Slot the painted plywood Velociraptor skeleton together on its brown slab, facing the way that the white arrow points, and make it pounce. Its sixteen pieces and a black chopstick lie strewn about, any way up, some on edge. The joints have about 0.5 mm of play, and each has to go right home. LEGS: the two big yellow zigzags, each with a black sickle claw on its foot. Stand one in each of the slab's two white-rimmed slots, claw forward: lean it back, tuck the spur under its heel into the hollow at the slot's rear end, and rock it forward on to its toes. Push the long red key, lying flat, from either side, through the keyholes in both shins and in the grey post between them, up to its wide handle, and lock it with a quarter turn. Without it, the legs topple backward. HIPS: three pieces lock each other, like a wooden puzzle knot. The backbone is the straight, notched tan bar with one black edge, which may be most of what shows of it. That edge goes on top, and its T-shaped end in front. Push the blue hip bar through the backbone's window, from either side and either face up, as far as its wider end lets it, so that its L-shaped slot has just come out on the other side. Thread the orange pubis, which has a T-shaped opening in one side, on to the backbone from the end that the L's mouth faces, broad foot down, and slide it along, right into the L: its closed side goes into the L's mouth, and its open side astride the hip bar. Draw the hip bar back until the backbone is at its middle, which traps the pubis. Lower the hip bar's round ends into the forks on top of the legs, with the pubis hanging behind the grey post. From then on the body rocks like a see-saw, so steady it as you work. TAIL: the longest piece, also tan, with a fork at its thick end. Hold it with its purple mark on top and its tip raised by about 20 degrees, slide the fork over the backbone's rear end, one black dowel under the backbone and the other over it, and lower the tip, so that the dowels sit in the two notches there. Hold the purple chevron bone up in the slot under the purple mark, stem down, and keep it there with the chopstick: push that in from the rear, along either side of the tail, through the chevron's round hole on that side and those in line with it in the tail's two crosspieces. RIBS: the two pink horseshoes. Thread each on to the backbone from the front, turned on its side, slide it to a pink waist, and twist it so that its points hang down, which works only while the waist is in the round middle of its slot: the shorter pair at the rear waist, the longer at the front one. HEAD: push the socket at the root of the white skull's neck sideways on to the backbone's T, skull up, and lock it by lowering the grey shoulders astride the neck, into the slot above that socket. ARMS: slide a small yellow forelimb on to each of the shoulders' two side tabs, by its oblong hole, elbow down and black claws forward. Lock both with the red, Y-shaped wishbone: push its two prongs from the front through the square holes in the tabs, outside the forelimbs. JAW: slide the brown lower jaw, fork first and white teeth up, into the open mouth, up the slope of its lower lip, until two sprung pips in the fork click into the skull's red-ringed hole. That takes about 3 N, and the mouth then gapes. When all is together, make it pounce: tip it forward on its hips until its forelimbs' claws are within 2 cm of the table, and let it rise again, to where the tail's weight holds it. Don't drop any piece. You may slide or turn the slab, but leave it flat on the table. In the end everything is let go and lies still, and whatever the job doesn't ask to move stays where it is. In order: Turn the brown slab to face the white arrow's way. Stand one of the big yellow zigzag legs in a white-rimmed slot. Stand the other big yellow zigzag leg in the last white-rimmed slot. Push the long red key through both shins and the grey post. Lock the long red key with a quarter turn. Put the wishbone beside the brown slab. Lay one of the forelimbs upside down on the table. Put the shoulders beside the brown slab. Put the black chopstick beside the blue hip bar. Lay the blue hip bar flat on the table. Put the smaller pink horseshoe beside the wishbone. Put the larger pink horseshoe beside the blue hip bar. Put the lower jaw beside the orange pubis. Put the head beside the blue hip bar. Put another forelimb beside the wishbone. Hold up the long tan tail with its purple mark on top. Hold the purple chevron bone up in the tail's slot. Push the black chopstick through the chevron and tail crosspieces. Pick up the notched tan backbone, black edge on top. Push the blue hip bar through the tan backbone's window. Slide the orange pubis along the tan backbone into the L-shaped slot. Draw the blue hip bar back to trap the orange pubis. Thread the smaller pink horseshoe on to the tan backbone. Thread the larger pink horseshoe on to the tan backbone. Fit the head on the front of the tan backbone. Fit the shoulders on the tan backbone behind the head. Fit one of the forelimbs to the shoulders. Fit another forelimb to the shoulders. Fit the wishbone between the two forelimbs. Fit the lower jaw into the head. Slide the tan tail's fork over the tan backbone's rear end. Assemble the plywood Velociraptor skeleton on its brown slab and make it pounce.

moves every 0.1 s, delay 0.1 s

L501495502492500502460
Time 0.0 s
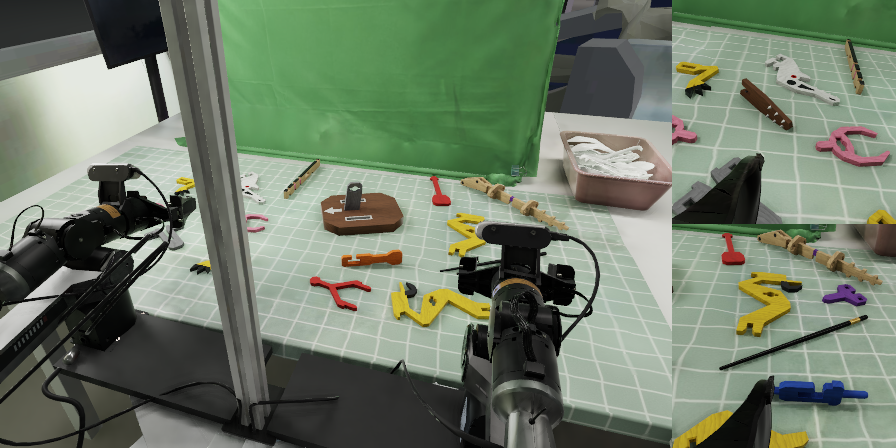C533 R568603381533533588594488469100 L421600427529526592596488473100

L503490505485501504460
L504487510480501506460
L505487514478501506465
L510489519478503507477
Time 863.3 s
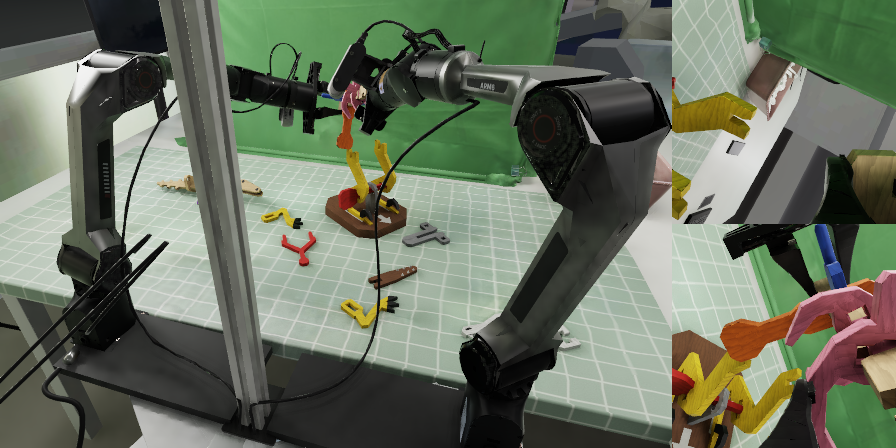C533 R516558447482542589547424545065 L506572481591527532511412545024

R497500499497505513490 L501500498
R497500499497506515490 L501500498
R495500499496508518490 L501500498
R495500498496509521490 L501500498
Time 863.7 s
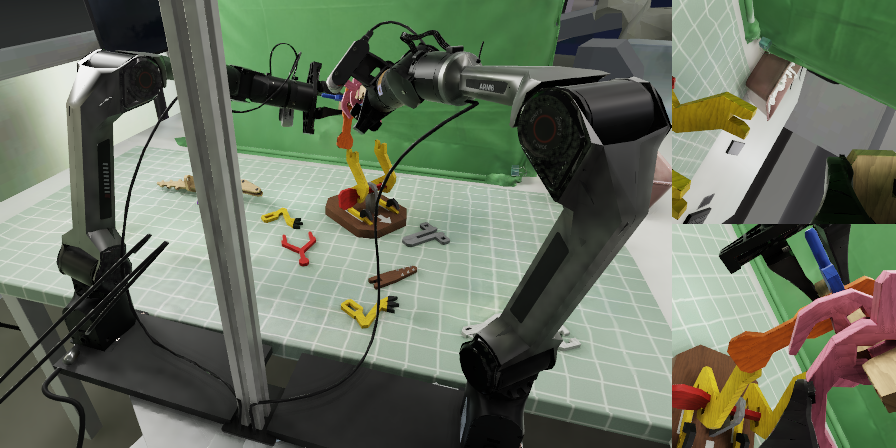C533 R516559447482542589559432544065 L506572481591527532511412546024

R495500498496510522490
R494501498496509521490
R494500498496509521490
R493500498496509521490
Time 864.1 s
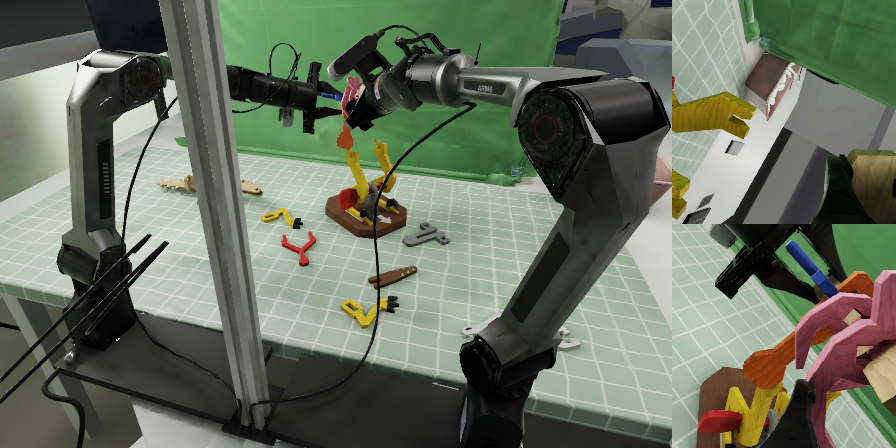C533 R515560446483543589577450539065 L506572481591527532511412546024

R493499498496509521490
R493499499496509521490
R493499499496508521490
R492499499496508521490
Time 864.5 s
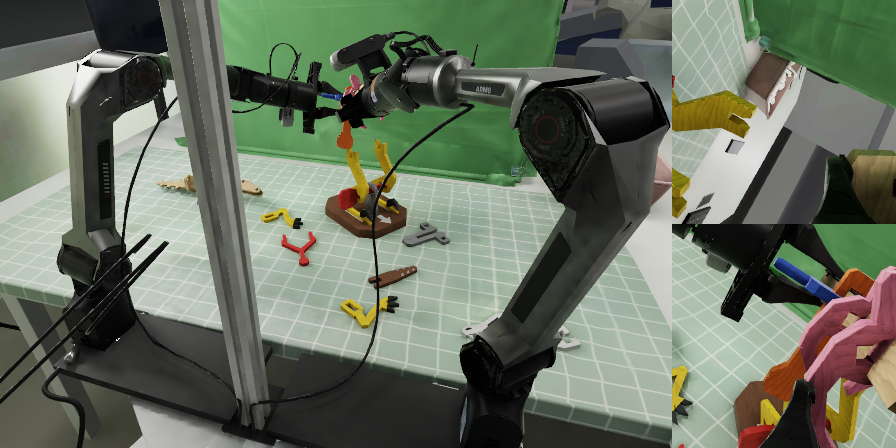C533 R513561445482543589590470532065 L506572481591527531511412546024

R492498499496508521490
R491498500496509521490
R491497500496509522490
R490497500496509522490
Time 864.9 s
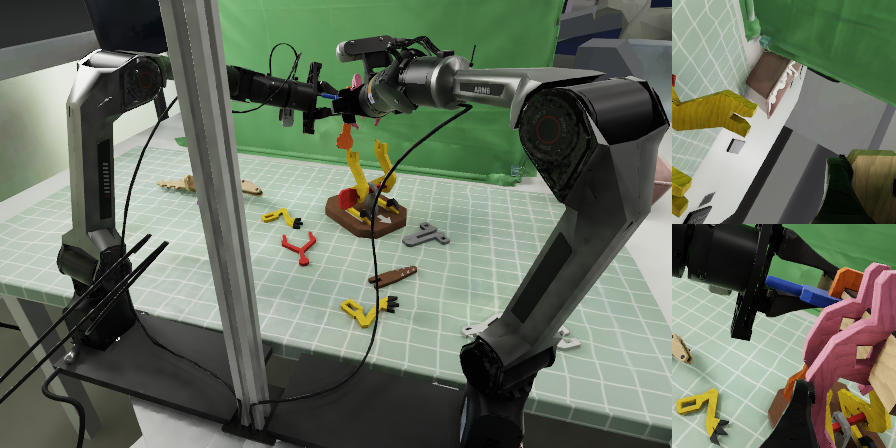C533 R512562445482543588597492523065 L506572480591527531511412545024

R490496501497508522490
R490495501497508521490
R491495501498505515490
R493495502499502509490
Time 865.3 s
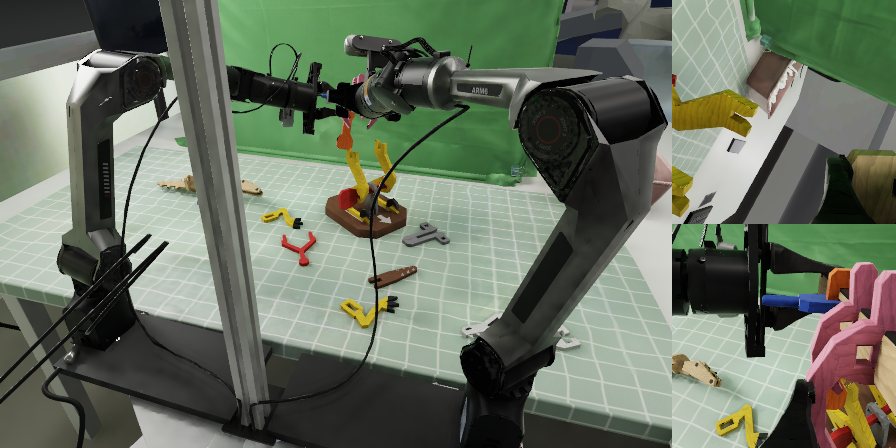C533 R511562444482543588598515513065 L506572480591527531511412545024

R494496502500500504490
R494496502
R494495502
R494496502
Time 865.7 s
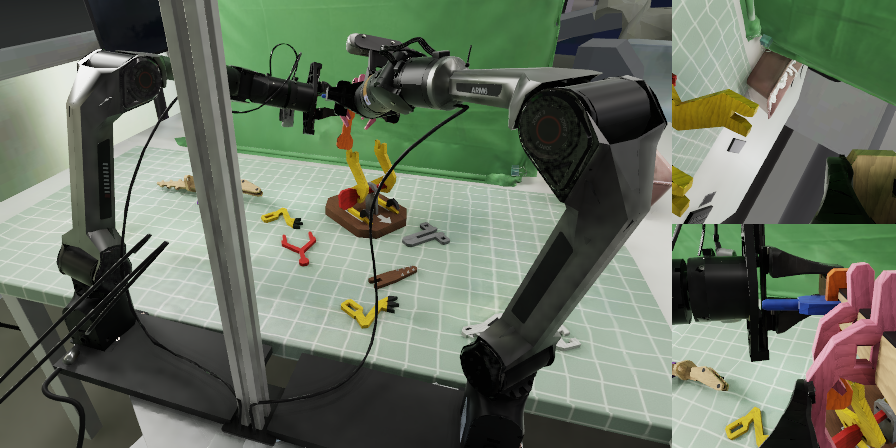C533 R511562444482543588598518511065 L506572480591527531511412545024

R494496502
R495497501
R496497501
R497498500
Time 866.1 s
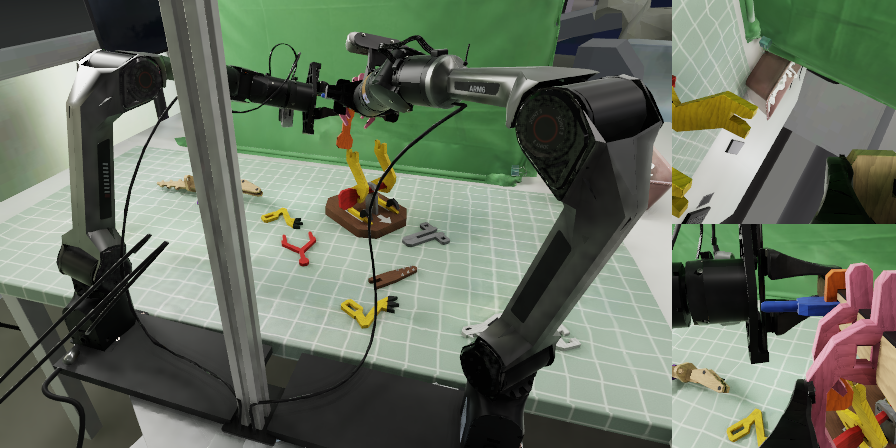C533 R510562445482544588598519511065 L506572481591527531511412546024

R497498500
R497498500
R497498500
R497498500
R498498500
R498499500
R498498500
R498498500
R498499500
R498499500
R498499500
R498499499
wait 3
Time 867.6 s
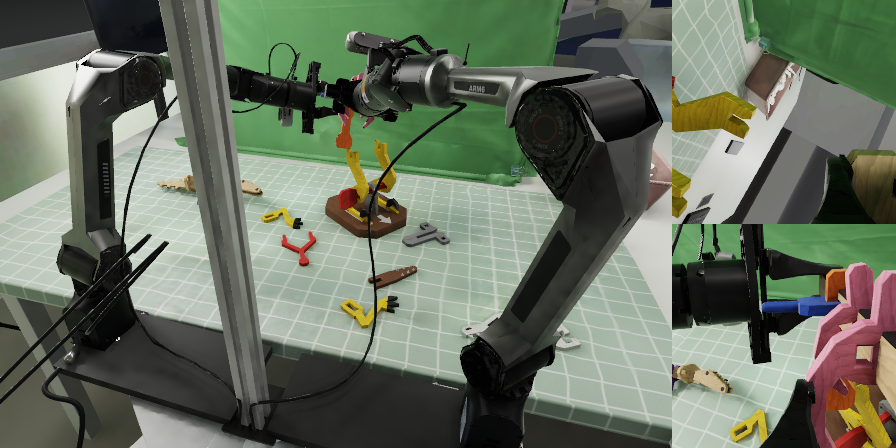C533 R510561445481543588597520511065 L505572481591527532511412546023

hold
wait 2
R503499501
R505498501
R505498501
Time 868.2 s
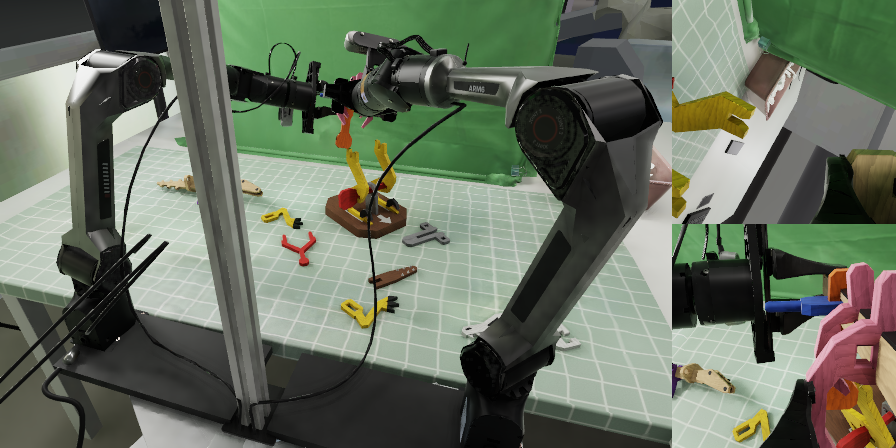C533 R509561445481543588597520512065 L505571481591527532511412545023

R505498501
R505498501
R505498501
R505498501
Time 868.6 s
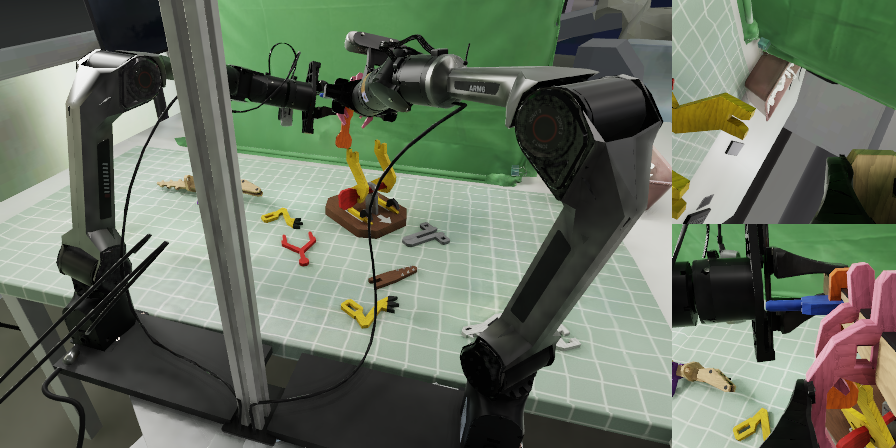C533 R509561445480543588597520512065 L505571481591527532511411545023

R505498501
R505498501
R504498501
R503498500
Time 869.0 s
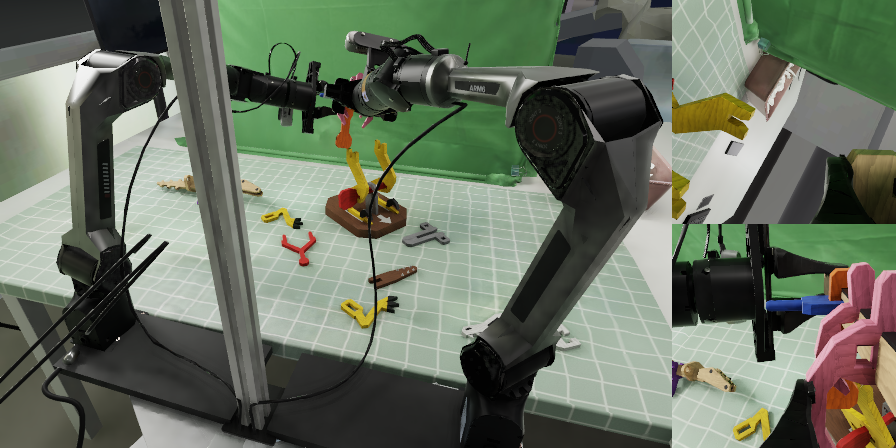C533 R509561445480543588597520513065 L505571481591527532510412545023

R503499500
R503499500
R502499500
R502499500
R502500500
R502500500
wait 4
R501499499
R500498499
hold
hold
hold
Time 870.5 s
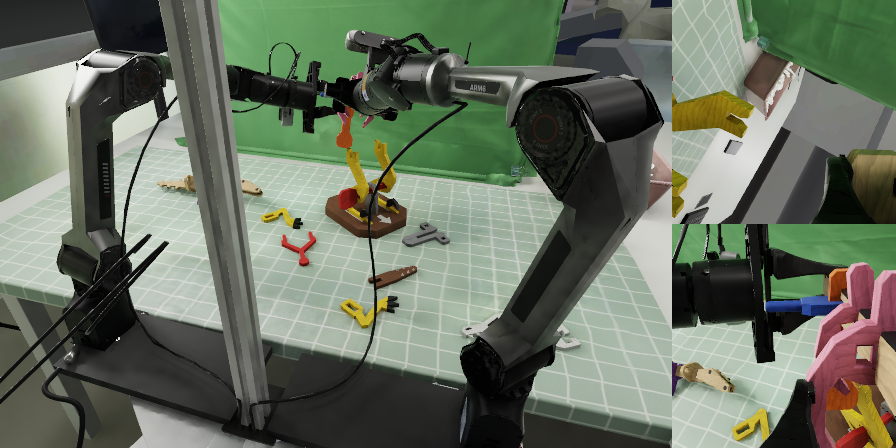C533 R510561445480543588597520512065 L506571481591527532510412546023

hold
hold
R498498500
R498498500
R498499500
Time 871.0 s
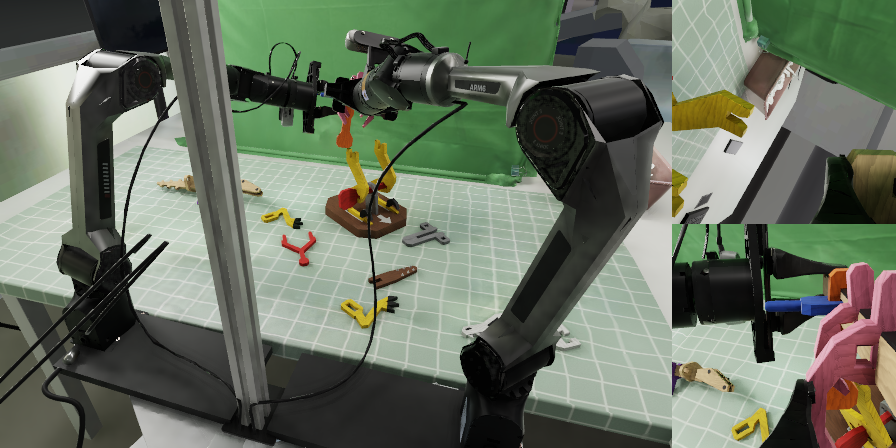C533 R510561445481544588597520512065 L506571481591527532510412546023

hold
hold
hold
R499499500500499500514
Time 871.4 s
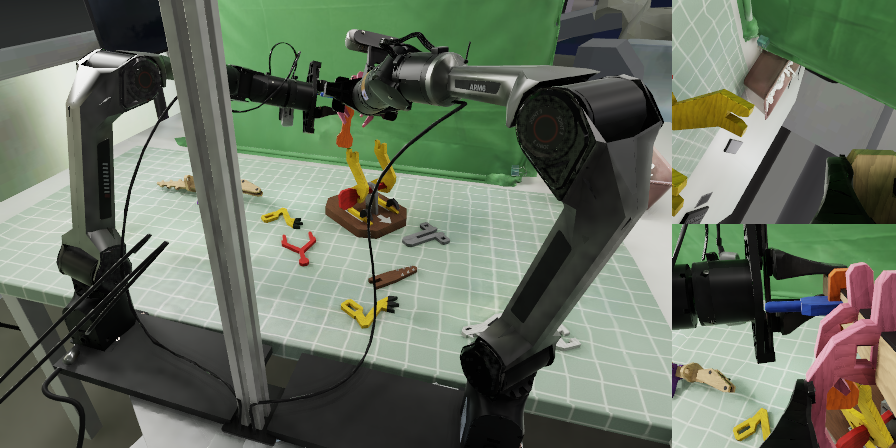C533 R510561444481544588597520511065 L506571481591527532510412546023

R499499500500499500512
R499499500500499500510
hold
hold
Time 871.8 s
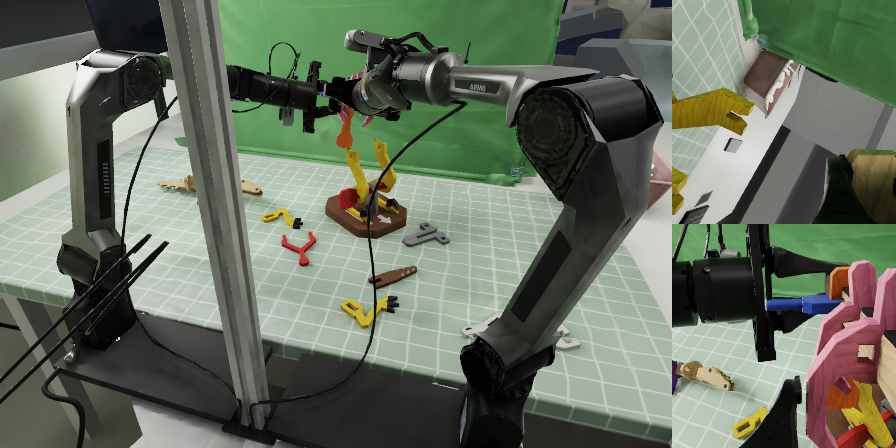C533 R509561444480544588597520512076 L506571480591527531510412546023

hold
R502497495
R503495490500501501500
R504494487
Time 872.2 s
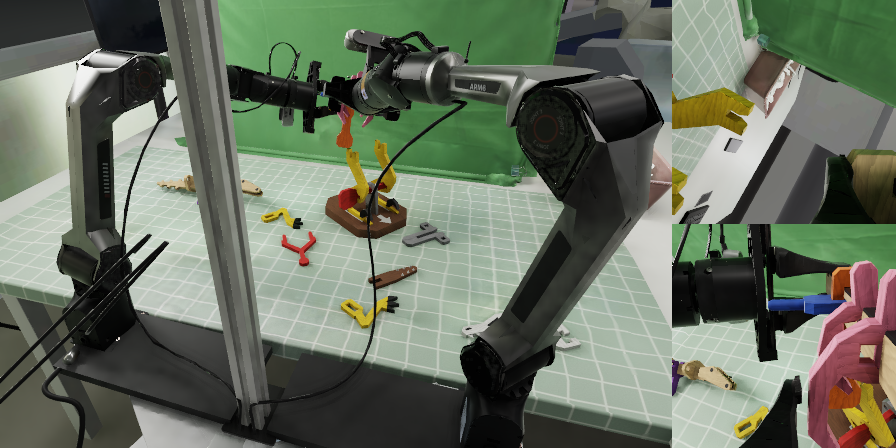C533 R509560444480544588597520512076 L506571480591527531510412546023

R504496486
R503499487
R503500488
R503500488
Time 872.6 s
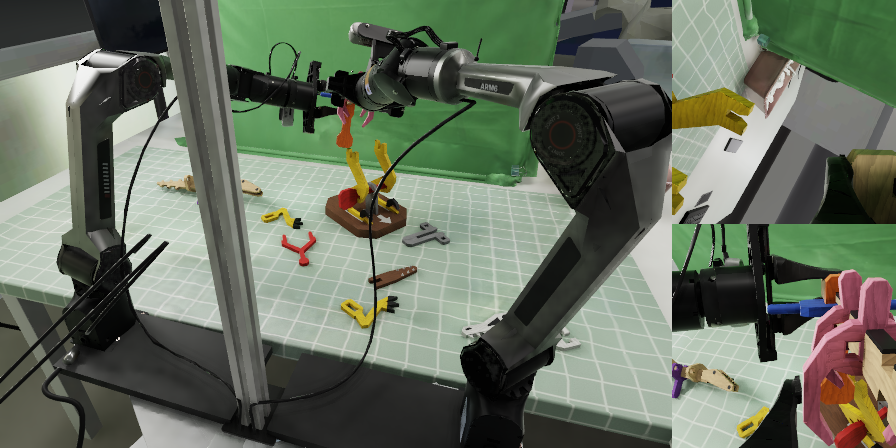C533 R511558441481543588597521511076 L506571480591527531510412546023

R503500488
R502501489
R501502492
R501503495
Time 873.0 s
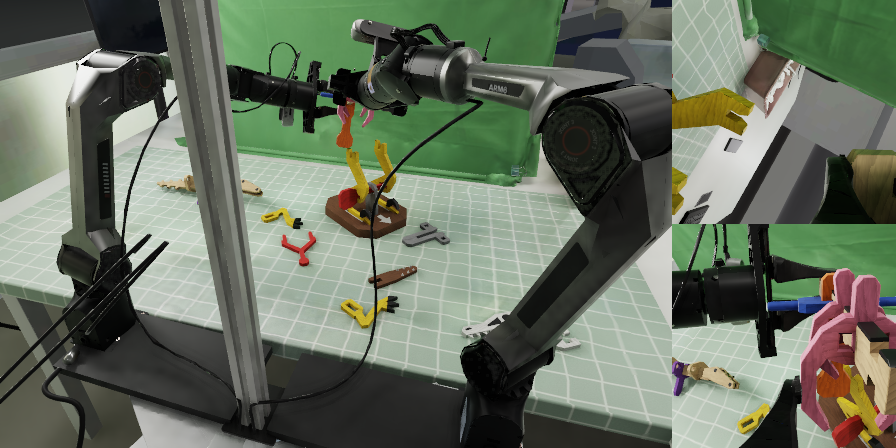C533 R511556439481543588597521511076 L506571480591527531510412546023

R501504496
R501504496
R501504496
R500503497
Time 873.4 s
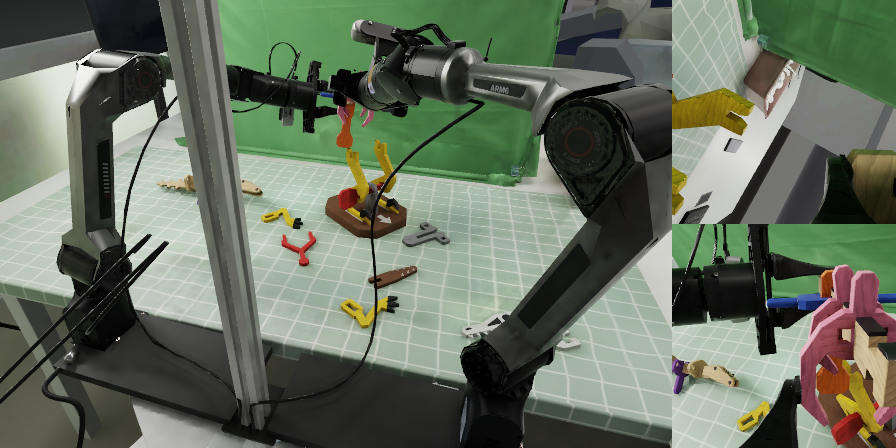C533 R511557438481543588597521511076 L506571480591527531510412546023

R500502498
hold
hold
hold
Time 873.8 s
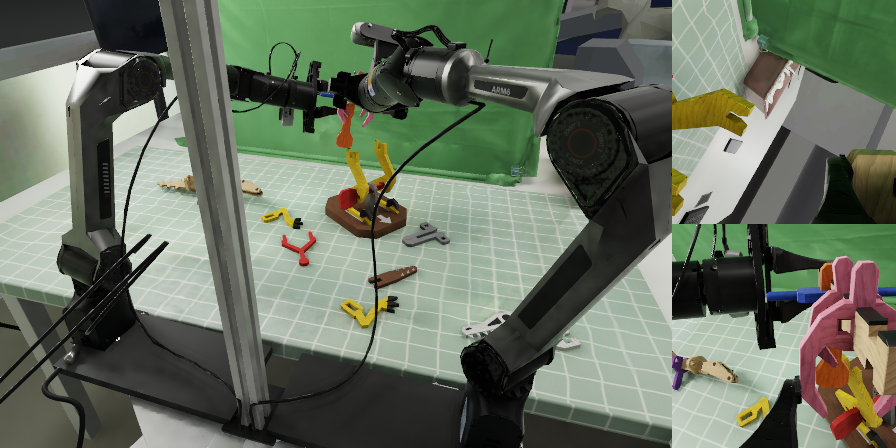C533 R511558437481544588597521511076 L506571480591527531510412546023

hold
R507501495500500496500 L494487503503500497490
R513503490499500493500 L488473506506500495490
R513503491499500493500 L488472505506500495490
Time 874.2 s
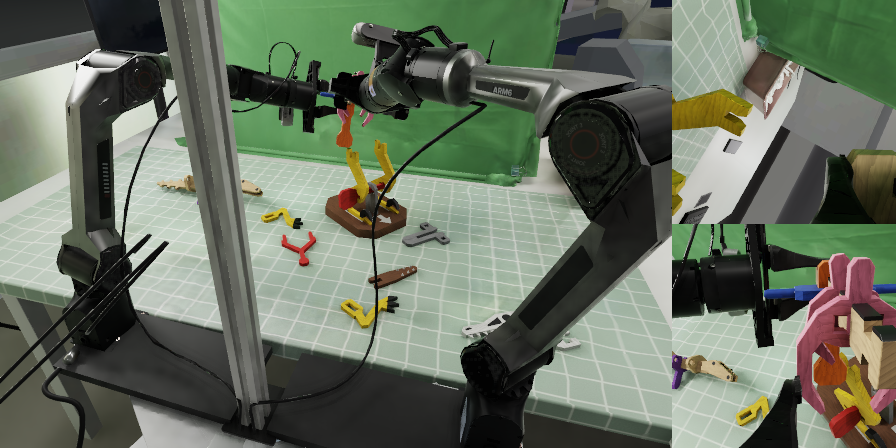C533 R512558436482544588597520511076 L505570481591526532509411545023

R518510495499499488500 L486465504507501495490
R523517499498499483500 L485462502508502494490
R521516501498499485500 L488469501507502495490
R524517501498499483500 L486467500508502495490
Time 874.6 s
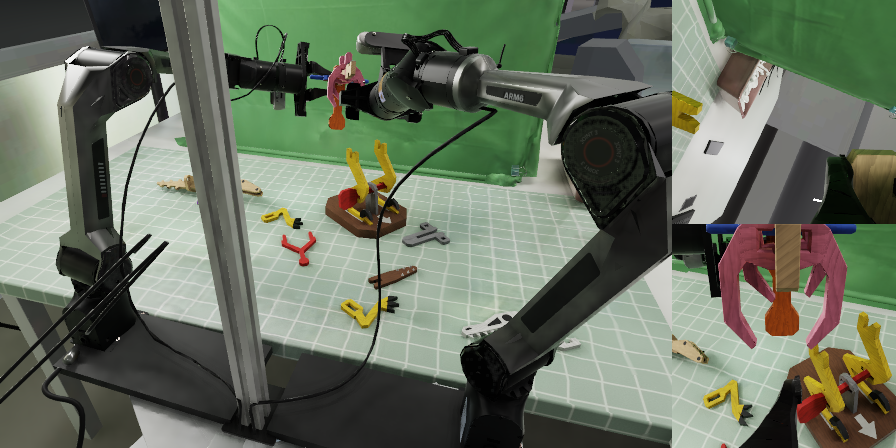C533 R518561434487548587599506512076 L500560484592518535504408539023

R527518500497498482500 L484464499509502495490
R523515500498499485500 L486469499508502496490
R524516499497498483500 L485466497509502495490
R526518498496498482500 L483463496510502495490
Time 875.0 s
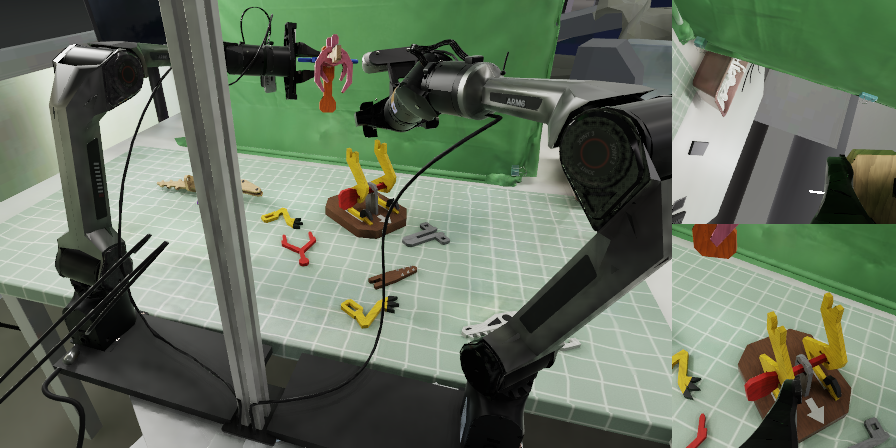C533 R525566434494552585598489514076 L496550485593511536500405531023

R524514498497498484500 L486469496508502496490
R525516497496498483500 L484467495510502496490
R527517496495497482500 L483464492511502496490
R523515497496498485500 L486471493509502496490
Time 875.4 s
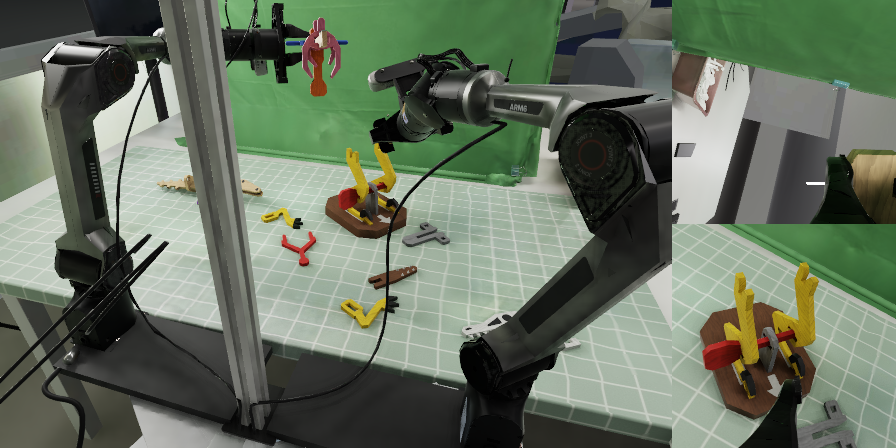C533 R533571433501556583594472517076 L490540484593504536496402521023

R526517495494497483500 L489475485510504497490
R528519493493497482500 L492480478511507499490
R532521491492495479500 L502498473508509502490
R532522489491495479500 L511516472503509504490
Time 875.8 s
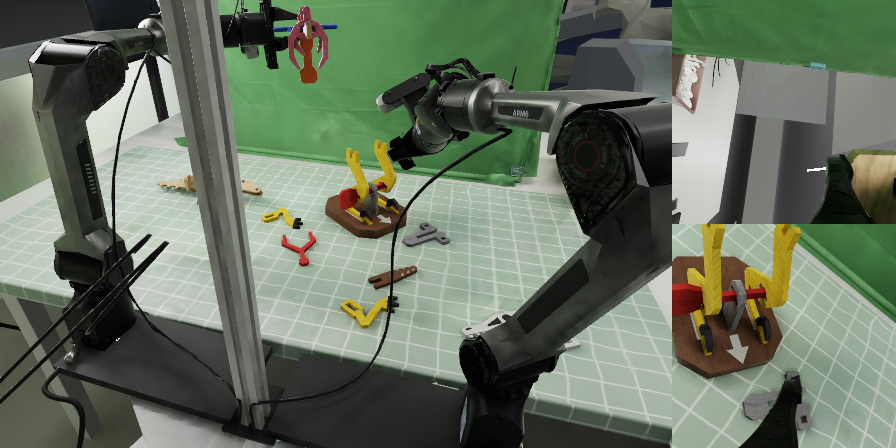C533 R541577431510560579586455523076 L487532480595498532495401510023

R524516492493496485500 L513522479500507504490
R524517490492496485500 L515526479499507504490
R527519489491495483500 L517528477499508505490
R531523485489494481500 L513520481499507504490
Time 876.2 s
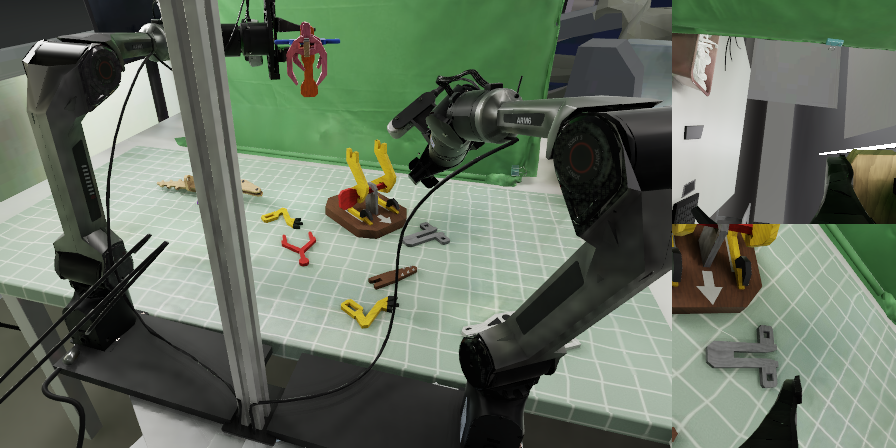C533 R549583428517564575575442533076 L490538474596502527499400510023

R532524483487494480500 L508512487500505502490
R531523481486493480500 L503505493500503501490
R531523480486493481500 L502504495
R531523478485492481500 L502503495
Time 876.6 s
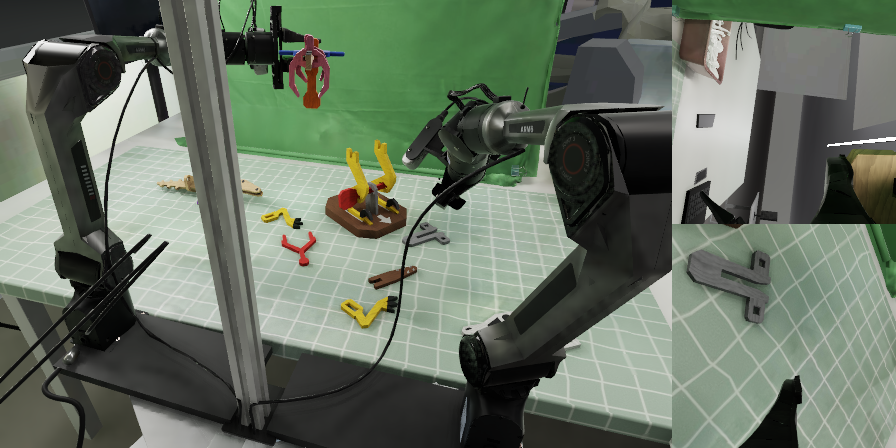C533 R559590422527570567558433547076 L492541471597504524502401510023

R530523477485491482500 L502503495
R529522476484491483500 L502502495
R527522475484490483500 L502501497
R526522473483490484500 L501501498
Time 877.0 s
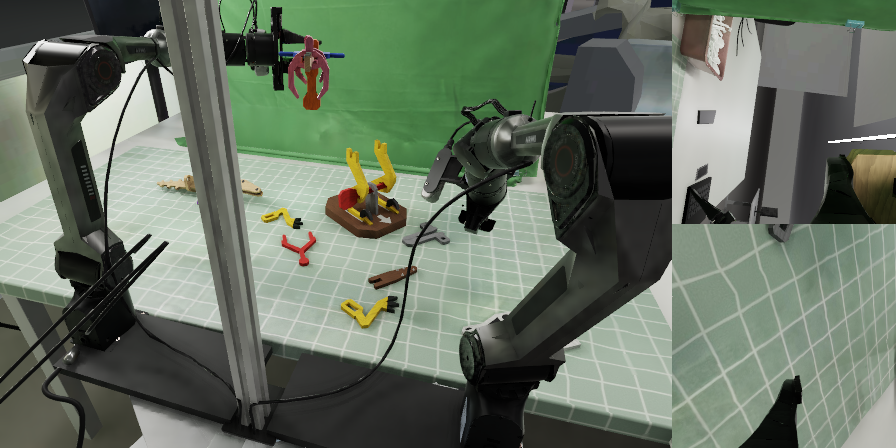C533 R568597415535574558538433563076 L492541470597504522502401511023

R525522472482490485500
R524522471481490486500
R523522470481490487500
R521522468481489488500
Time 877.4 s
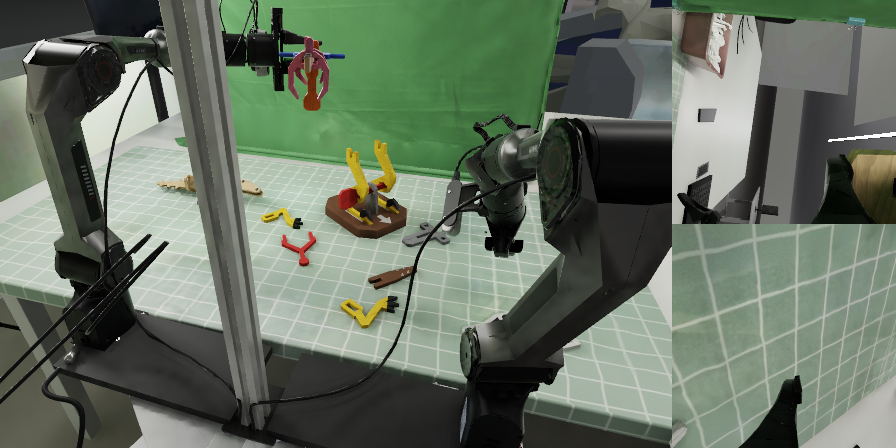C533 R576605406541578547520442579076 L492542470598504522502401510023

R520521467480489489500
R518520466480488490500
R517520465479488490500
R515521464479488492500
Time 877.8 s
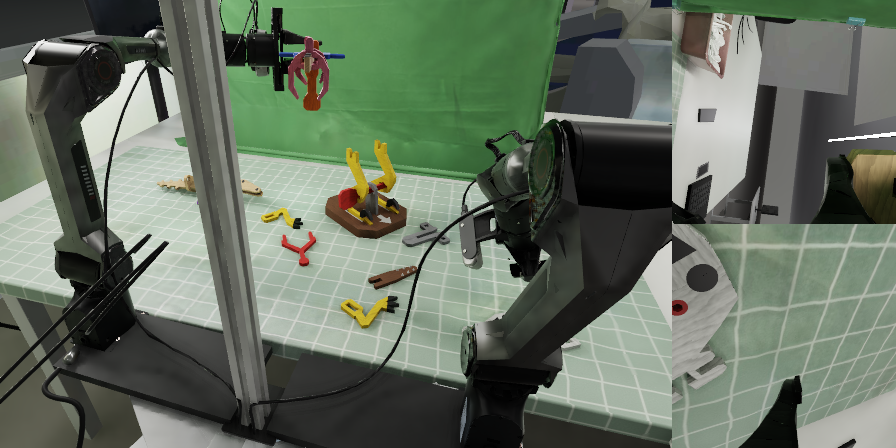C533 R582611396545582536502459591076 L492542470598504522502401510023

R513520464479488493500
R509513475485492495500
R507511477487493496500
R506510479488494497500
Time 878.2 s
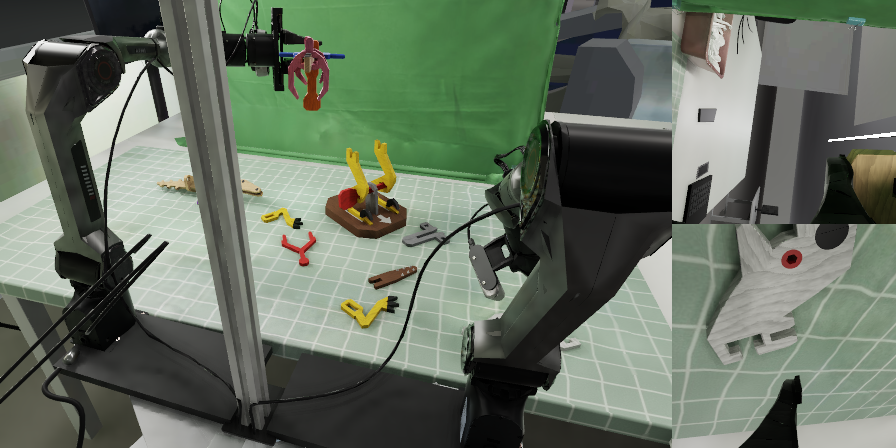C533 R585617386547584525488478597076 L492542470598504522502401510023

R506511478488493498500
R505509482490495498500
R504508485492496499500
R503507487493497499500
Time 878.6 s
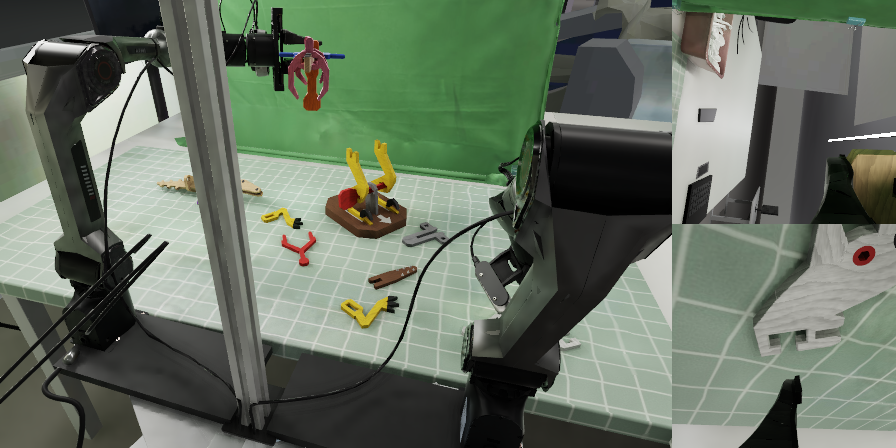C533 R586620380548586520481488597076 L492542470598504522502401510023

R503506487493497499500
R502505488494497499500
R502505488494497500500
R503505488494497500500
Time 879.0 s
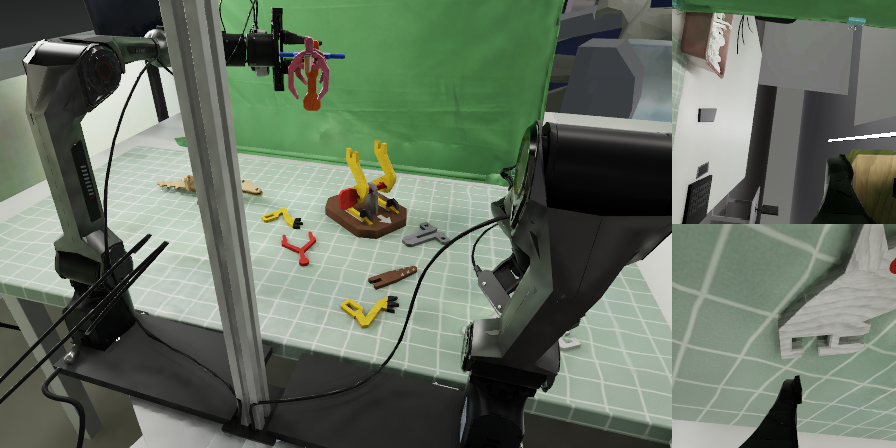C533 R587621377548586517477494597076 L492542470598504522502401510023

R502505489494498500500
R501504492496499500500
R500503494
R500503495
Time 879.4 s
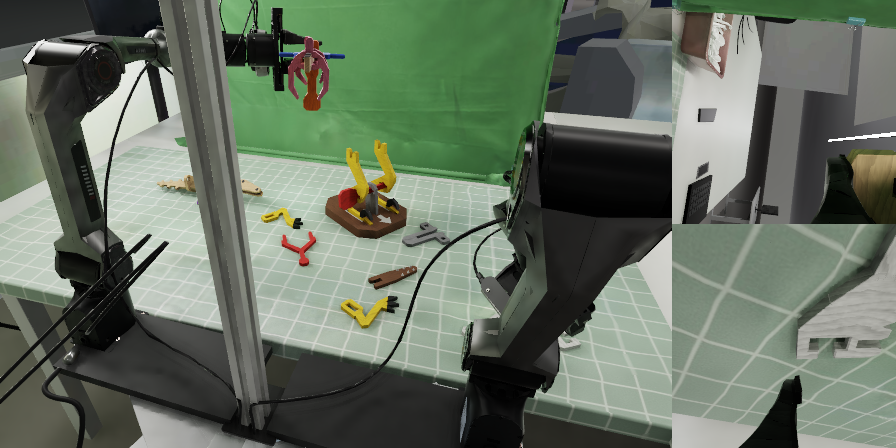C533 R587622375548587515474498597076 L492542470598504522502401510023

R501502496
R501502496
R501501497
R500501497
R500501498
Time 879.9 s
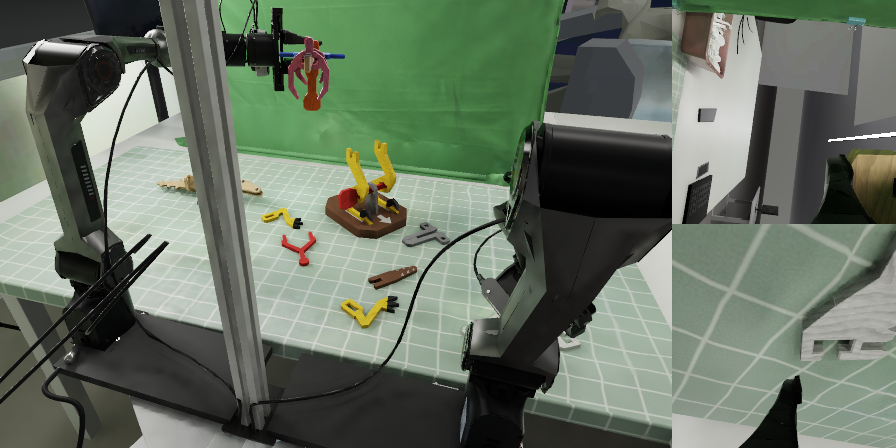C533 R587622375548587514474499597076 L492542470598504522502401510023

R500501498
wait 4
R504509501
R507517503
R507515504
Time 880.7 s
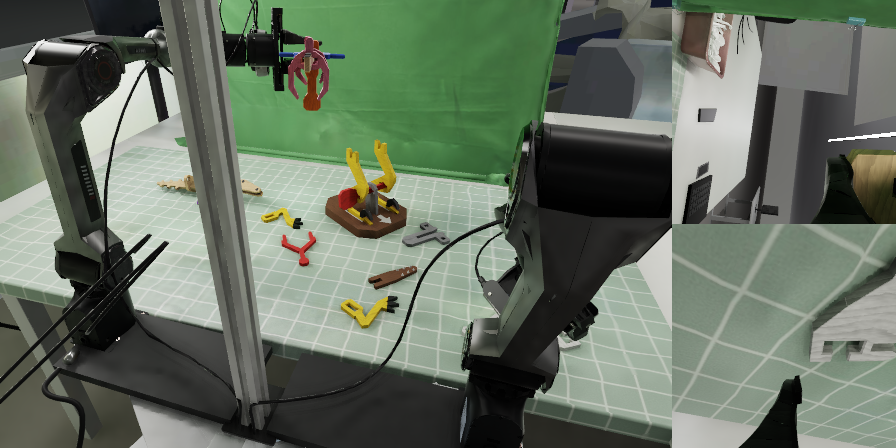C533 R588623373548587512475501597076 L492542470598504522502401510023

R506514507
R506513506
R506513505
R505512505
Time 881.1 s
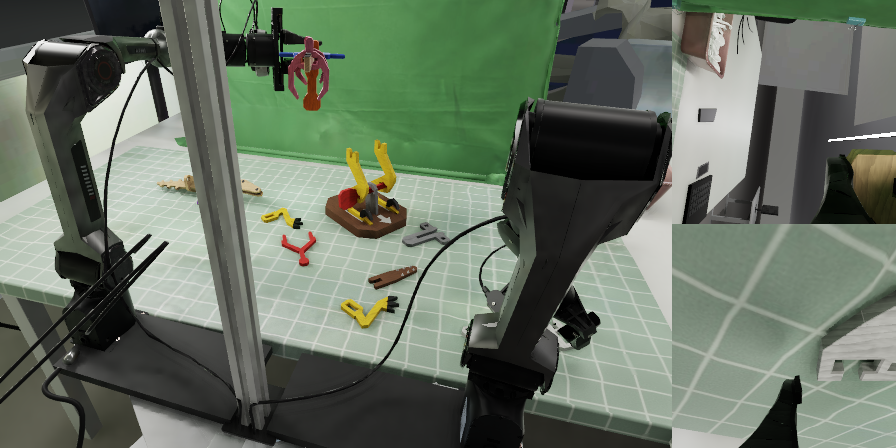C533 R590628374549587511475501597076 L492542470598504522502401510023

R503509505
R502508505
R501509504
R501510503
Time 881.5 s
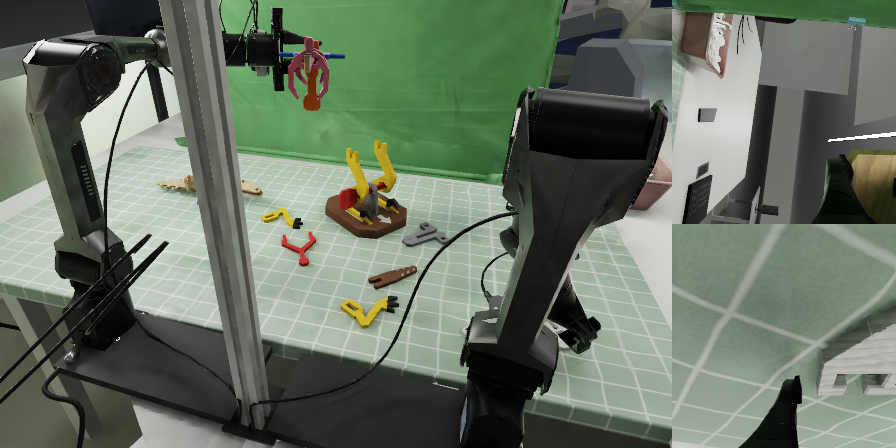C533 R592631374548587512475501597076 L492542470598504522502401510023

R501510504
R500507504
R499504503
R498504502
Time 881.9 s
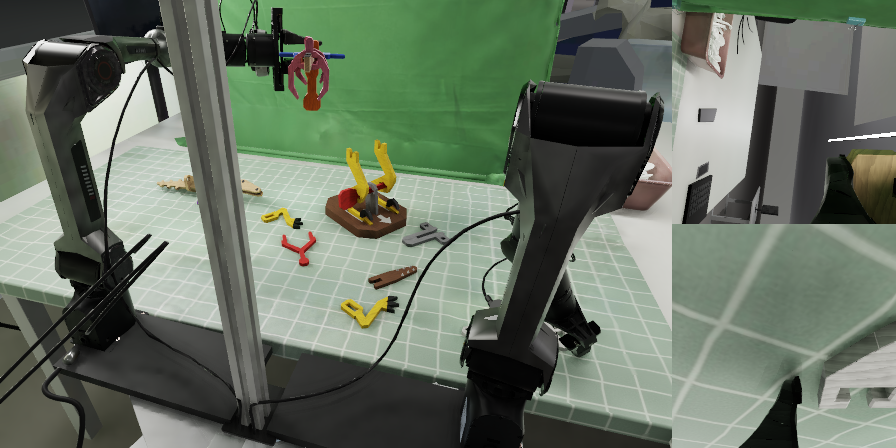C533 R593633375549586512475500597076 L492542470598504522502401510023

R497504502
R497504502
R497504502
R497503501
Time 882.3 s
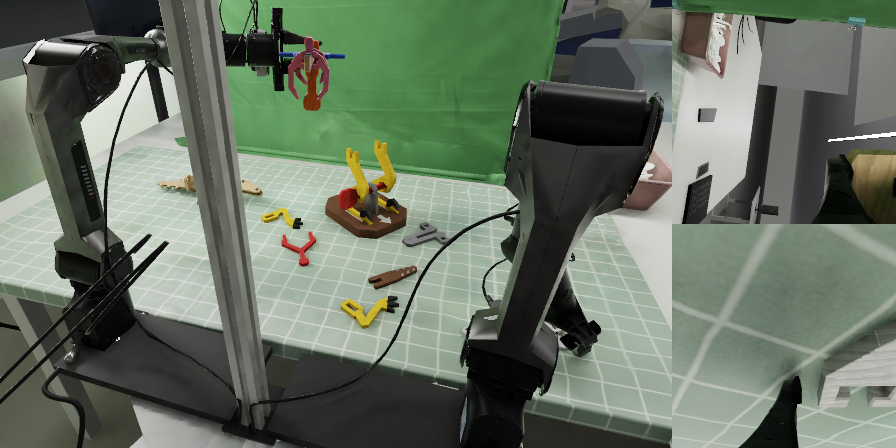C533 R593633375549586513475500597076 L492542470598504522502401510023

R497503501
R498502501500500501460
R498502501500500501460
R497501501500500501460
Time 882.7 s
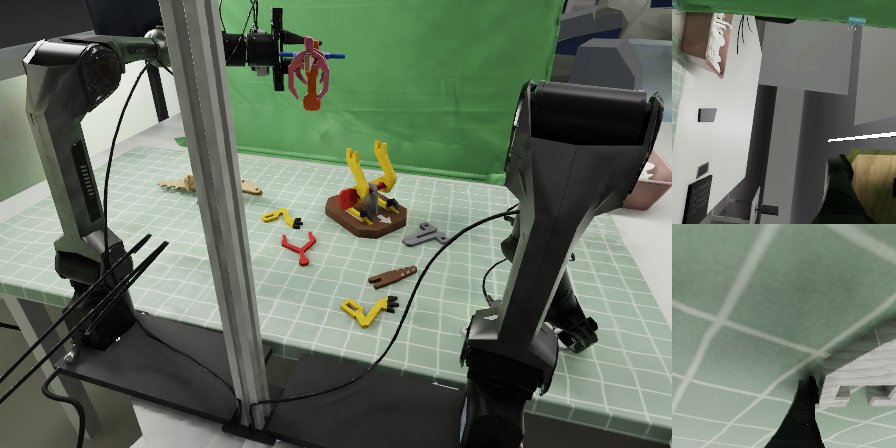C533 R593633375549586513475500597059 L492542470598504522502401510023

R497501501500500501460
R497501500500500501460
R498502500500500501460
R498502500
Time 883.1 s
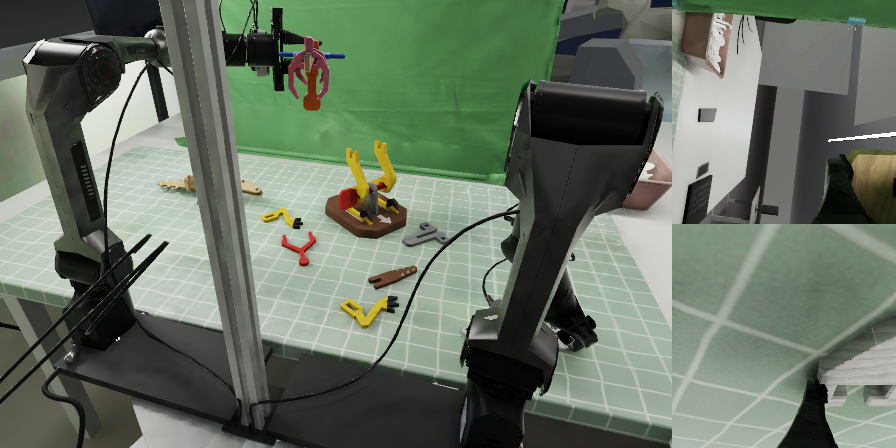C533 R593633375549586513475500597056 L492542470598504522502401510023

R498502500
R497502500
R497502500
R497502500
R498502500
R498502500
R498502500
R498493500 L502507509
R499483500 L504514518500501501490
R499476508503499500490 L505520525499502502490
R503469517507499498490 L505523529499502502490
R504469530512498497490 L502517521
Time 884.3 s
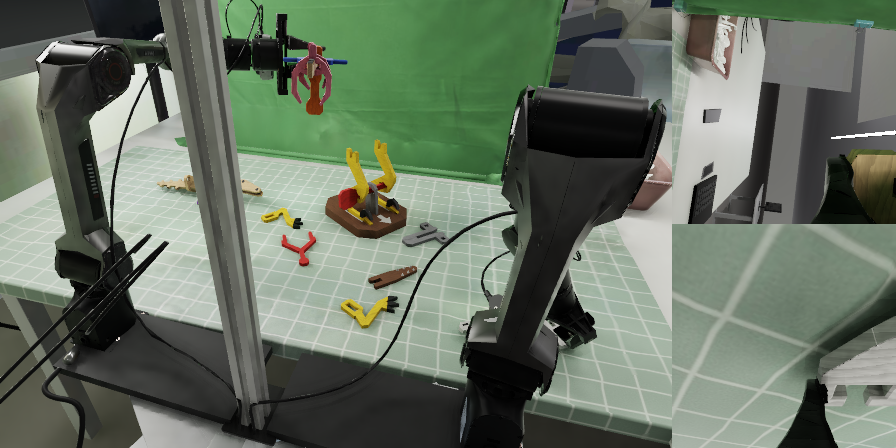C533 R591630375547587513474499597056 L494546474598506520504401511023

R504471539515497497490 L500509513
R503475542516496498490 L499503506
R500474545519496499490 L498500504
R497473548520495499490 L498500504
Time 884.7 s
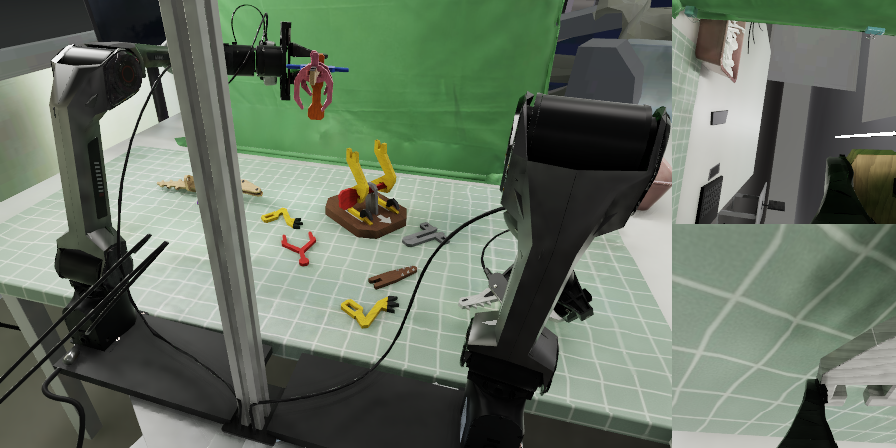C533 R592624385547585525472488595056 L495549477598507519505401511023

R497474546519495499490 L498500504
R495472545519495500490 L499501503
R492472545518495502490 L499502502
R491473543517495502490
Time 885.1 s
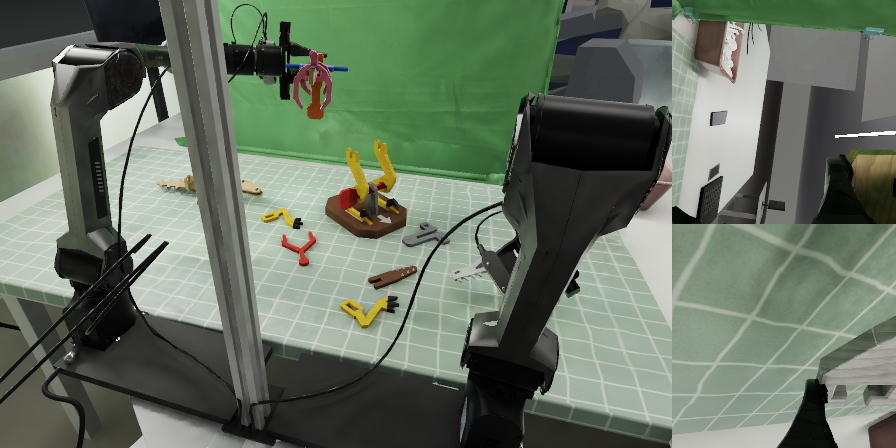C533 R590618398545579542468470590056 L495549478598507519505401511023

R488472543517494503490
R485471543518494504490
R485470541517493504490
R483468540517493504490
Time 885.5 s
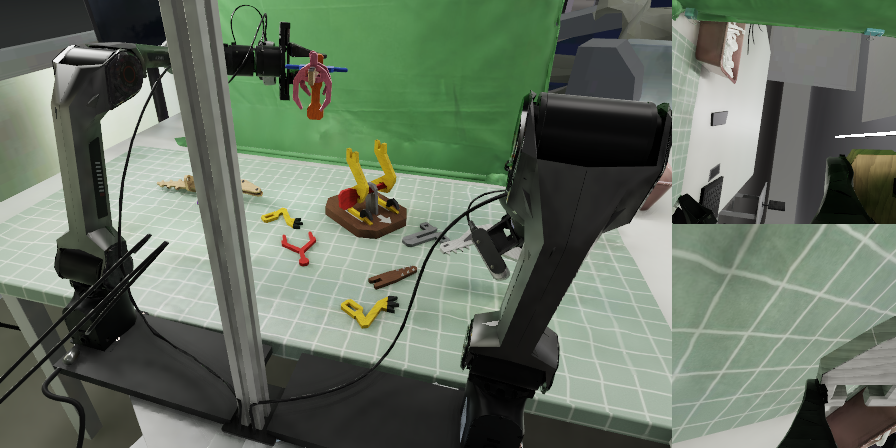C533 R586612410538573557465454582056 L494549478598507519505401511023

R481467539517492505490
R481468537517493505490
R479466536517492506490
R478464535517492506490
